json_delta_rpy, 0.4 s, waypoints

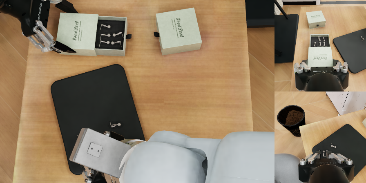R 370 126 492, 14 48 -87, 96 -29 0, 18. L 614 172 491, -1 -57 -82, -100 2 0, 78. Camera 303 2 1160, 28 6 -96, 6 -100 -4

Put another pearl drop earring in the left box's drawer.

{"right": {"position": {"x": 2.9, "y": 1.4, "z": -4.5}, "rotation": {"roll": -0.1, "pitch": -0.2, "yaw": -0.4}, "grip": 0.12}, "left": {"position": {"x": -0.1, "y": 0.1, "z": -0.1}, "grip": 0.70}}
